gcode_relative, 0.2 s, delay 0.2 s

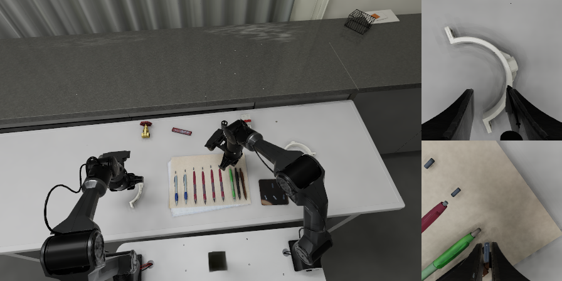R 330 -90 46, -3 -5 -100, 77 -64 2, 4. L 261 294 87, 27 1 -96, 2 -100 0, 29. Camera -109 9 942, 52 -2 -85, -8 -100 -2

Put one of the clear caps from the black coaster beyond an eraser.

T1 G91 G1 X8.6 Y11.4 Z0.8 A0.4 B-0.5 C8.1 S0.0
T2 G91 G1 X0.0 Y0.0 Z0.0 A0.0 B0.0 C0.0 S30.4
